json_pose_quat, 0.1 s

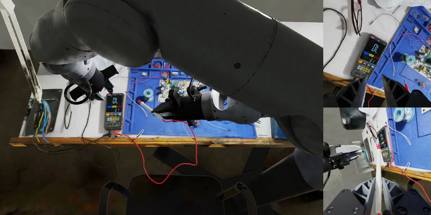R 238 385 132, 29 82 -49, -30 -40 -86, 10. L 328 513 119, 3 -21 -98, 30 -93 21, 24. Camera -69 440 762, 45 -11 -89, -23 -97 0
{"right": {"position": [0.238, 0.385, 0.132], "rotation": [0.504, -0.836, 0.211, -0.049], "gripper": 0.010}, "left": {"position": [0.328, 0.513, 0.119], "rotation": [0.105, 0.983, 0.151, -0.003], "gripper": 0.024}}

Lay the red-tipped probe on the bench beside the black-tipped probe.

{"right": {"rotation": [0.503, -0.837, 0.211, -0.049], "gripper": 0.000}, "left": {"position": [0.306, 0.473, 0.133], "rotation": [0.171, 0.958, 0.209, -0.095], "gripper": 0.027}}
